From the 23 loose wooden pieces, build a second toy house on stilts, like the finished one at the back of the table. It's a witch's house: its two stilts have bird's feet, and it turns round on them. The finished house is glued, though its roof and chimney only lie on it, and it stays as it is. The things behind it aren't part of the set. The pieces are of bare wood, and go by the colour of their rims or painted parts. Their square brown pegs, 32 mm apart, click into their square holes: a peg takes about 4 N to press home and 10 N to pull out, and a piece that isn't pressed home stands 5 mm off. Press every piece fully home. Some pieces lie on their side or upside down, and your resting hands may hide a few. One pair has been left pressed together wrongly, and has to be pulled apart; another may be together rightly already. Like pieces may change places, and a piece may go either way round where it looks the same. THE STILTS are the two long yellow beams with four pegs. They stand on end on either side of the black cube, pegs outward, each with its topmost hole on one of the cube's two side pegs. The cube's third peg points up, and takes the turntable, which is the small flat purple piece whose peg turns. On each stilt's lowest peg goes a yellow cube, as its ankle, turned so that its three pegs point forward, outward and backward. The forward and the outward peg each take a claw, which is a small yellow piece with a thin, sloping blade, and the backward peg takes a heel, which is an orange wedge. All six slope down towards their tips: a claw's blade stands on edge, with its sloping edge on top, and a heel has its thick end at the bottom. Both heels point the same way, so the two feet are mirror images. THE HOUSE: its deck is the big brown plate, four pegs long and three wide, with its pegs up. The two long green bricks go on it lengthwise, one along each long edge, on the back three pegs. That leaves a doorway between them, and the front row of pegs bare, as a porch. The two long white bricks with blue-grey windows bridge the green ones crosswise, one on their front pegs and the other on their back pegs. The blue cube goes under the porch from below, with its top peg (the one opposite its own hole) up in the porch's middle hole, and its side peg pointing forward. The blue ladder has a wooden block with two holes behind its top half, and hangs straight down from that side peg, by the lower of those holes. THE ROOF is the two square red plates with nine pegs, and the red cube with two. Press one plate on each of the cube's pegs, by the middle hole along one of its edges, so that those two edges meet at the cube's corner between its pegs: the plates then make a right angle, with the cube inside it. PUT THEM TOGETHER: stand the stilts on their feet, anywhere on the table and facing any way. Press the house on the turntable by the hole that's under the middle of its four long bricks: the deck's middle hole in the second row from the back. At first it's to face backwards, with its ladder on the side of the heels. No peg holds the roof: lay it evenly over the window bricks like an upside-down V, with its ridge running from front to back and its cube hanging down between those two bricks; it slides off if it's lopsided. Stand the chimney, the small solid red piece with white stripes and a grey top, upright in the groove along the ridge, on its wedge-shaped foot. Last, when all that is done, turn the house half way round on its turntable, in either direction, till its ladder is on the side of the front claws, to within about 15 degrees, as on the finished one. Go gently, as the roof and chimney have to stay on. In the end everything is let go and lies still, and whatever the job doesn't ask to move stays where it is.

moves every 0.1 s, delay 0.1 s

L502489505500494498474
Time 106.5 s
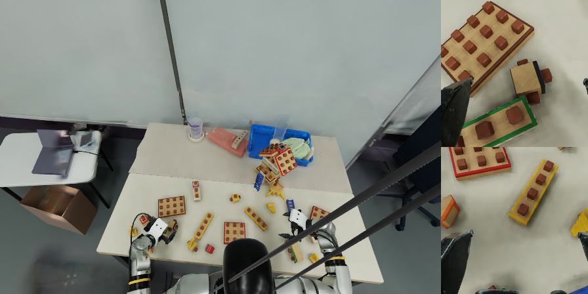C548 R571724348433568529532492594082e602699289 L452733348536557574581520445082e449708272

L505477509501489497473
L512479521501485495485
L517488530501485495500
L518499530500486496500
L520508527498486496500
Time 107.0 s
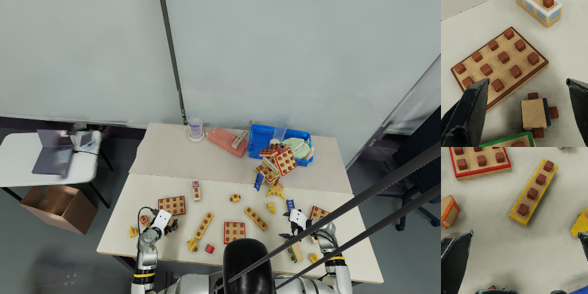C548 R571724348433568529532492594082e602699289 L456726357525553581590517461056e449710278

L520510529498486496500
L519509528499487496500
L519511528498487496500
L518512530498485497500
L517511529498486498500
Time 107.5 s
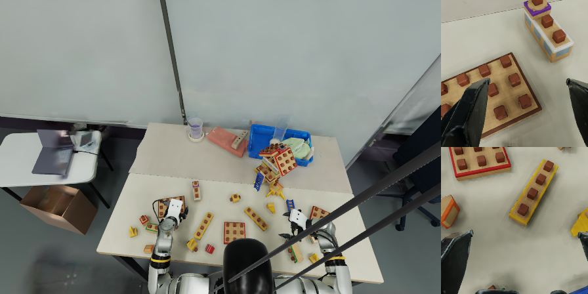C548 R571724348433568529532492594082e602699289 L464728371512551585598509481056e458717293

L515509529499486499500
L516509531499486498500
L517507530500487498500
L516506527500489499500
L513503523501491500500
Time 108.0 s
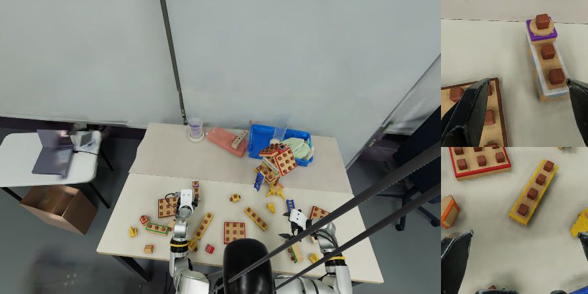C548 R571724348433568529532492594082e602699289 L471733384496552585600503503056e471721306

L512500520501493501500
L511499517501495501500
L511497515502496501500
L509496511
L508494510502499501500
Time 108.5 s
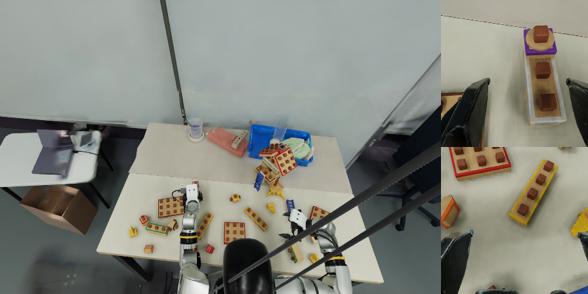C548 R571724348433568529532492594082e602699289 L474736390487553584599501514056e479720312

L509493511502499500500
L511493512502498500500
L510493511502498500500
L509493510503499501500
L508493508
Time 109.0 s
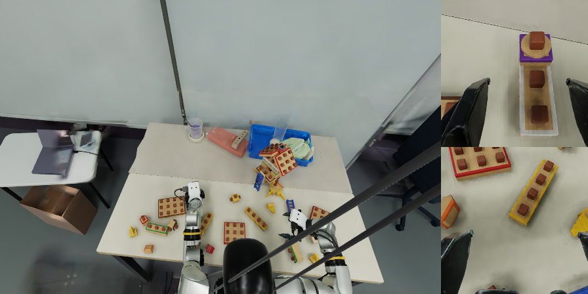C548 R571724348433568529532492594082e602699289 L476736393484553583598500519056e482719314

L508491507503501501500
L508490506503502501500
L508490505502502501500
L508490505502502502500
L508491505502502502500
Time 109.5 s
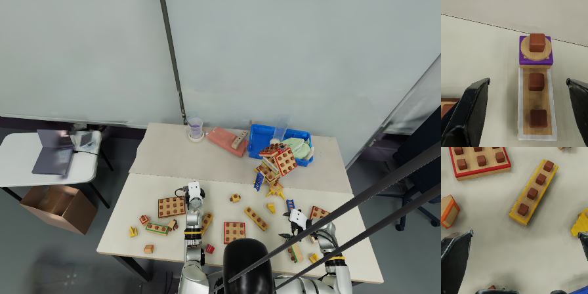C548 R571724348433568529532492594082e602699289 L476736394483553583598500520056e482718314

L506494503
L505496502
L503497501
L502498501
hold
